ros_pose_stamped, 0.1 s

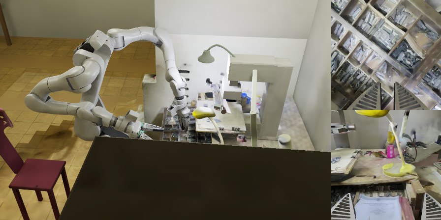R 357 -261 155, 94 0 -35, -1 -100 -2, 119. L 468 124 -76, 15 -1 -99, -65 76 -11, 21. Camera 514 -1551 1217, -8 82 -56, 99 10 0
right_pose: {position: {x: 0.3573, y: -0.2609, z: 0.1546}, orientation: {x: -0.822, y: 0.009, z: -0.570, w: 0.006}}
right_gripper: {position: 0.1191}
left_pose: {position: {x: 0.4678, y: 0.1241, z: -0.0759}, orientation: {x: -0.348, y: 0.934, z: -0.030, w: 0.071}}
left_gripper: {position: 0.0213}

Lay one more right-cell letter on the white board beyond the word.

left_pose: {position: {x: 0.4612, y: 0.1275, z: -0.0793}, orientation: {x: -0.366, y: 0.928, z: -0.027, w: 0.062}}
left_gripper: {position: 0.0230}
